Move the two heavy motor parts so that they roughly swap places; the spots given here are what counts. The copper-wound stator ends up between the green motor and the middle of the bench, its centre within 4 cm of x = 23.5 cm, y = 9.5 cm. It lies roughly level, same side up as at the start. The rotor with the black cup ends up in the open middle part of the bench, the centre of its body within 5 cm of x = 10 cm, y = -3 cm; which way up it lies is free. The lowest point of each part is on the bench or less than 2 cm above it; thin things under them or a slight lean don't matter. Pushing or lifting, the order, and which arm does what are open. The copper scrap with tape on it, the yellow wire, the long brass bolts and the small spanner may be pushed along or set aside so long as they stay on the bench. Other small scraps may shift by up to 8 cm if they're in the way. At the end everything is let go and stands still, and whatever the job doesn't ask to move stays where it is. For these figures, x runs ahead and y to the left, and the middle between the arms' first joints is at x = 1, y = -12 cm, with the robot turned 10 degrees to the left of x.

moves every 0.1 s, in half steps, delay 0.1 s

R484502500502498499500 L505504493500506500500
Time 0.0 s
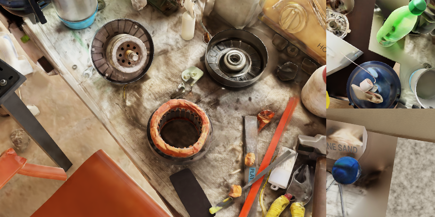C564 R656598257526589538582501443094 L431596421529588537580499440094

R470504501503496500500 L510506484501514502500
R430510500506490498500 L523516465500532503500
R396508503512484495500 L538518445503550503500
R370510503515482493500 L551522427503568503500
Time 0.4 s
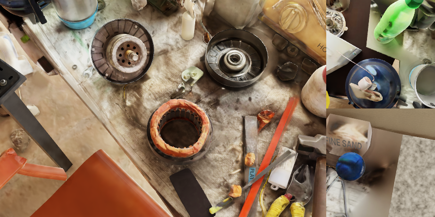C564 R650601257524589540585501447094 L432599419529590533576500435094

R366508501518484493500 L558524419504578502500
R370512506516488494500 L561526416504582502500
R378516510516492497500 L562528418503584503500
R383520516516496497500 L565528418504586502500
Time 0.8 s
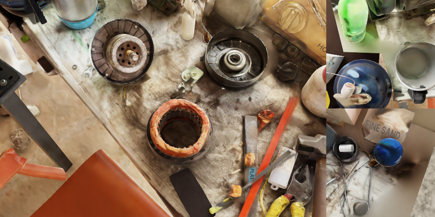C564 R624603258517585551594502465094 L440605406536591521547501412094

R390520518517500496500 L562530418504586502500
R394520522520506496500 L562532418501584502500
R398518527522510495500 L563528419503584500500
R399518534523516497495 L566528422502584499500
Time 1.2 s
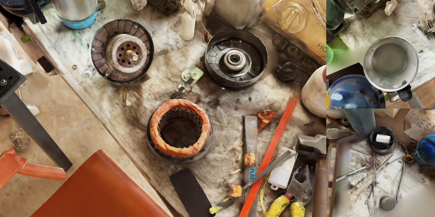C564 R601608259509582557598502482094 L448611393537593504506502400094

R396520544522518498495 L567536424500584500500
R394524551520518499493 L567538424498582501500
R393522552521514501500 L567538424498582501500
R390522555520510502493 L567538424497582500500
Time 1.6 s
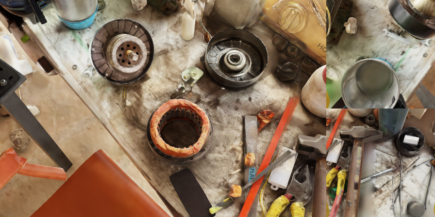C564 R580614264510580559599499484088 L457617381531594489464501407094

R387518554521506503495 L565538425497582500500
R381516560522504505494 L562534428497578500500
R373512563522500505500 L559526433497572497500
R372510564522500505493 L554514445498562494500
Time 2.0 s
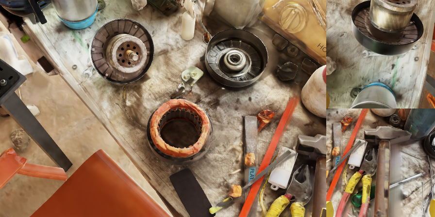C564 R559623272511578562599497486080 L466626368517596476427496432094

R372510564522498505495 L546508455496552493500
R372512562521496503493 L533502465495538494500
R371514560521494503495 L524498472493528495500
R371516560520494502493 L515494480493518495500
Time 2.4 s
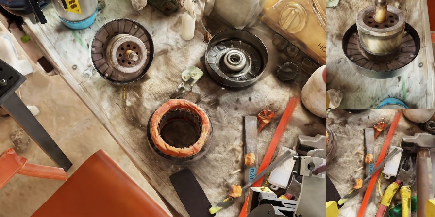C564 R541628280508575566599498490072 L471628364512596474415496447094

R369518558518494500500 L511490485493512495500
R375518556517492499494 L507490486495508497500
R380518552517492496500 L507490486495506497500
R401516543516492494495 L505492488493504498500
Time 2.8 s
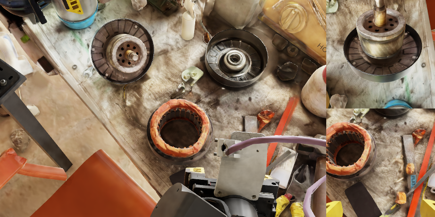C564 R519634289503572569600501494065 L472628364512596473413497451094

R416512536513494494500 L505492488493504498500
R444506526512496493500 L504494489493502498500
R464500519509498492500 L501496492
R485496510508500491500 L498498494
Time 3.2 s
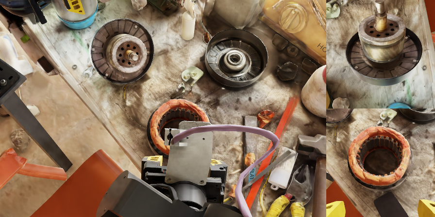C564 R505638295500569572600502498061 L473627363513595471412498452094

R497494505508500491500 L497498497
R503498500505500491500
R503500500505500491500
R503500500505500491500
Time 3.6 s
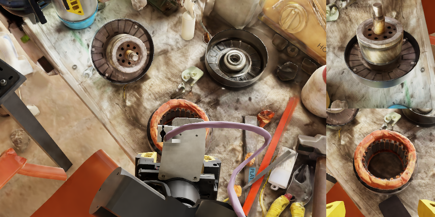C564 R504638295500569573600502498061 L473627362513594470412497452094

R504500499505500491500
R503500500504500492500
R503502500503500495500
hold
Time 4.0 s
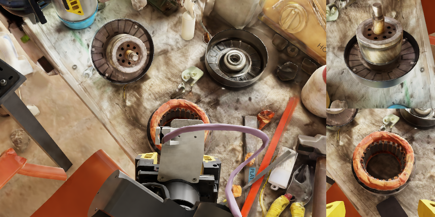C564 R504637295501568574600500499061 L473627362513594470412497452094

hold
hold
hold
hold
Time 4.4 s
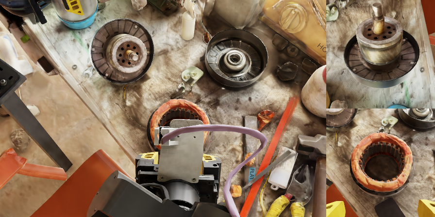C564 R505637295502567574600498498061 L473627362513594470412497453094

L503510495
L507520489
L517546476501494502500
L522574467501490502500
L526586466501488502500
L531584472503484497500
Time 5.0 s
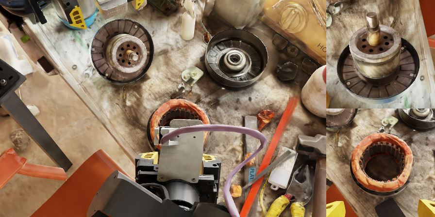C564 R505637296502567574600499498061 L474634357511594469412495453094

L537574482503486495500
L534570488505488493500
L529566491506490495500
L525566492505492496500
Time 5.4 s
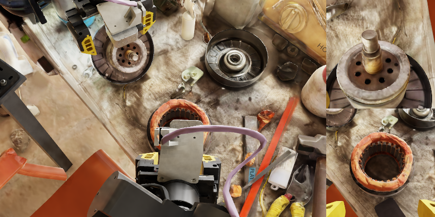C564 R505638295502567574600498498061 L477645351512594469413495450094

L520554496505494496500
L517542502505494496500
L512526505505494496500
L508518506506496498500
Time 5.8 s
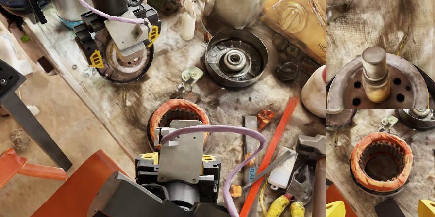C564 R505638295502567574600498498061 L479651350513594469414495449094

L504516507506496501500
L499518506504496502500
L498516507504496502500
L498516507
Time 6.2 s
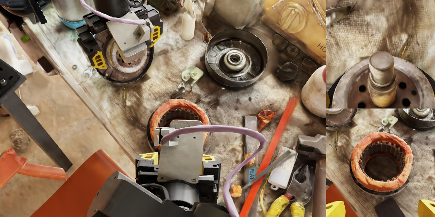C564 R505638295502567574600498498061 L480651350514594469414496449094

L498514507
L498510504
L500504503
hold
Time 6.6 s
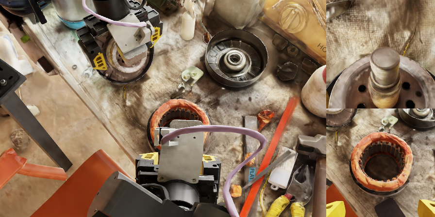C564 R505638295502567574600498498061 L480653351514595471415497448094

hold
hold
hold
L499500498500500500460
L500500500500500500460
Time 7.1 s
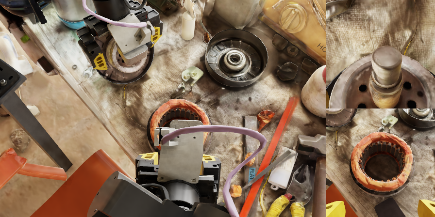C564 R505638295502567574600498498061 L480653351514595471415497448086

L500500500500500500460
L500500500500500500460
L500500500500500500460
L500500500500500500460
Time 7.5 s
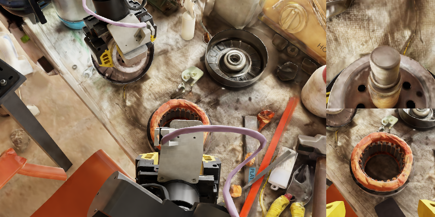C564 R505638295502567574600498498061 L479653351514595471415497448069

R504510502500494500500 L500486500
R507520502501488502500 L500474500
R516540507504472502500 L495448497
R517540517508462506500 L491424495
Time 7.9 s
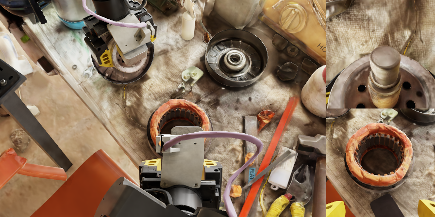C564 R507646293501569573600494504061 L479653351514595472415497448069

R512534524513452513500 L469414484
R501526538517450520500 L453406471498500491490
R492526540518446522500 L450410461494500484490
R486524537518442522500 L450412458494500477490
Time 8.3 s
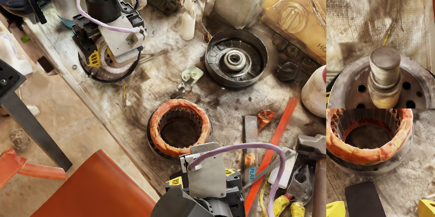C564 R515658293489570571597493522061 L472652349505597474415490448069

R481518534519444520500 L465422467492498478490
R481508531519448520500 L478436477493498482490
R473488527519458520500 L500442484493498482490
R471480524518466519500 L514442489492498478490
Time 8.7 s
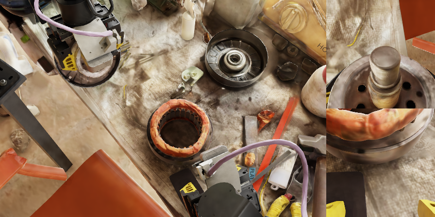C564 R519668296468568566589497546061 L463649345504597474415489448069

R471476519516478516500 L520440489494498477490
R477478516510486512500 L521440491494500477490
R486484514508492509500 L521438491494500477490
R492488512505496506500 L521438491492500475490
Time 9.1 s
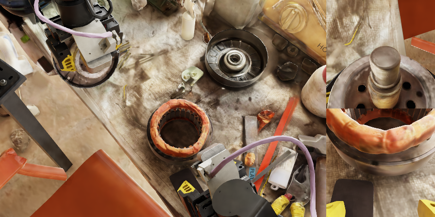C564 R516667297459563566584499554061 L463648345504597475416490447069

R495490512504498505500 L521442491494500477490
R497492513 L518450490493500479490
R499494511 L518464490494500487490
R498496510 L514480491494502492490
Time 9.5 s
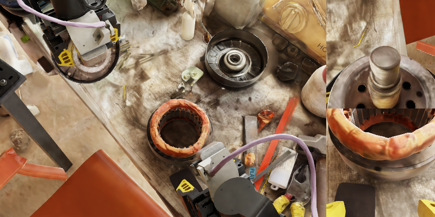C564 R515666298457562566584499554061 L464642345512596474415496447069

R497498505 L511492494
L507498496
L506502498
L506502501
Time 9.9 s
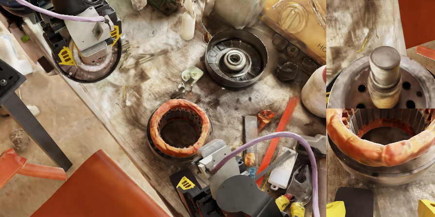C564 R515665298457561567584500555061 L465641344513595472415496447069

L506502501
R495502507 L506502501
R492502512 L506502501
R487500521 L506502501
R485500526 L506502501
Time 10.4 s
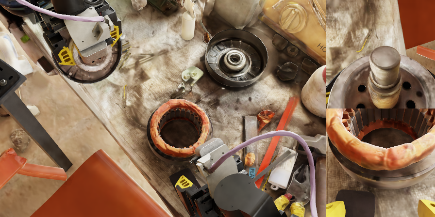C564 R514665300456560567584500555061 L465641344513595472415496448069

R484502528 L504502499
R486506527497502497500 L504502499
R477510532497508497500
R463502543500514500500
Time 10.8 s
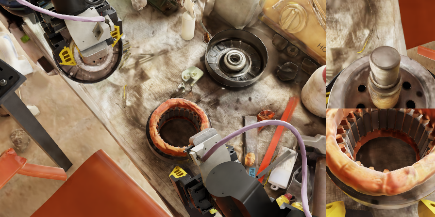C564 R512666304458561567585499553061 L465641344513595472415496448069

R451492554503522503500
R446484560502526506500
R452484558502536506500
R458486553503544503500
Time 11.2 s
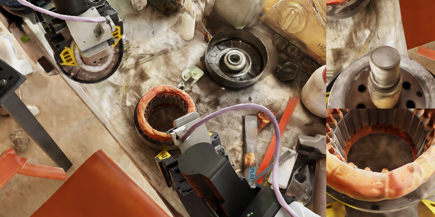C564 R505668313465562570589498546061 L465641344514595472415497448069

R470488551503552503500
R478490552503556503500
R490492554501550502500
R501494561503542500500
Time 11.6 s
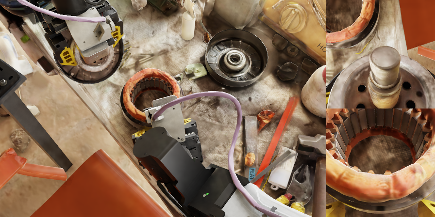C564 R496667320478561576596499529061 L465641344514595472415497448069

R512496565502530499500
R524500573500524497500
R538502580500518497500
R550502589502516496500
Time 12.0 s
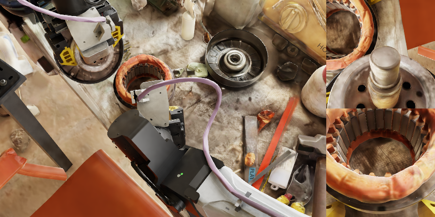C564 R491666329484561578598501519061 L465641344513595472415496448069

R557502588502516496500
R560502588502514496500
R561504577502514493500
R559504563501514492500
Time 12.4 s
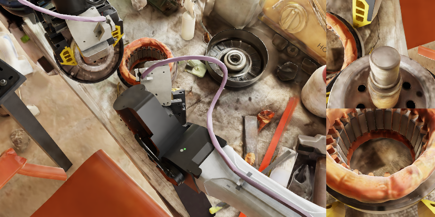C564 R493666338484561578598502518061 L466641344514595472415497448069

R554506546501512492500
R548506536501512492500
R546508527501512492500
R544508526499512493500
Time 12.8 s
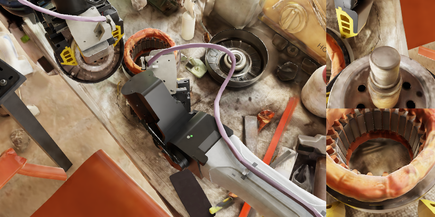C564 R495666343484560578598502518061 L466641344514595472415497448069

R544508526499512493500
R544508526499514493500
R543508524502514493500
R545508523502514493500
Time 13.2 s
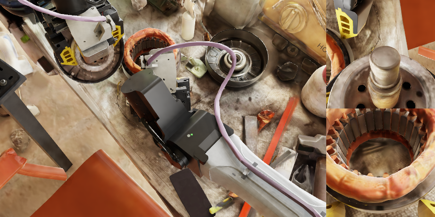C564 R495665343484561578598502518061 L466641344514595472415497448069

R543508521502514493500
R541504518501512494500
R538500518501512494500
R533498515501510494500
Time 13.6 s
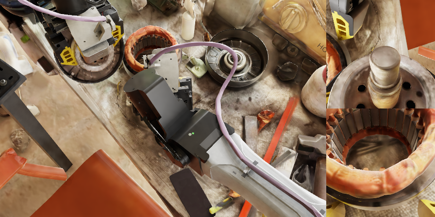C564 R496667344486561578599501517061 L466641344514595472415497448069

R523496509501508494500
R513494503502506496500
R499490498
R489492496
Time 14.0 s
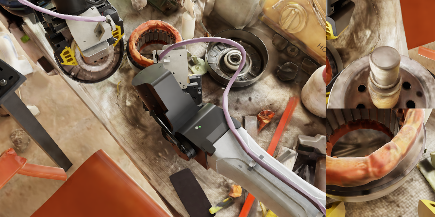C564 R502668346492562578599498512061 L466641344514595472415497448069

R486492496
R485496497502498506500
R483496496502496506500
R485496497502496506500
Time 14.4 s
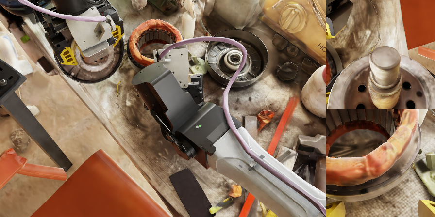C564 R502667347493562578599497511061 L466641344514595472415497448069

R486496496501496504500
R486490496
R488490495
R488490495
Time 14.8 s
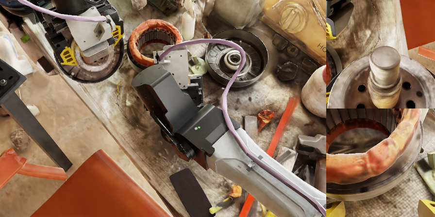C564 R502668347493561579599497511061 L466641344514595472415497448069

R488484492
R490472490
R492450481
R492426475
